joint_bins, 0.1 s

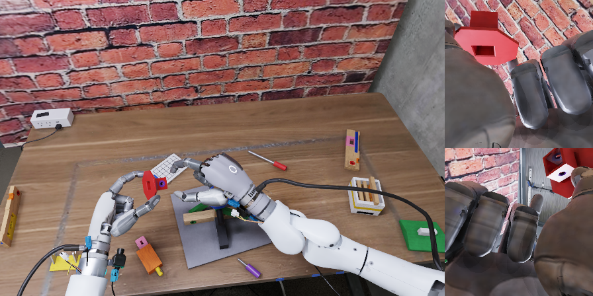R joints -40 -44 -52 -115 -31 6 -27, 457 108 275, 29 86 -43, -79 -4 -62, 41, tips -61 -140 232, -57 -189 232, -26 -147 133, -5 -150 127, 11 -158 120. L joints 88 26 -5 -120 -9 -16 1, 456 175 255, 37 -92 -15, 92 38 -9, 67, tips -82 130 218, -83 212 218, -34 149 119, -14 153 120, 4 157 115. Camera 41 66 873, 64 -10 -76, -15 -99 0

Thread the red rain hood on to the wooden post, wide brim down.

128 128 128 128 128 128 128 117 128 128 128 128 128 128 128 128 128 128 128 128 128 128 128 128 127 129 127 128 127 129 66 128 128 128 128 128 128 128 128 128 128 128 128 128 128 128
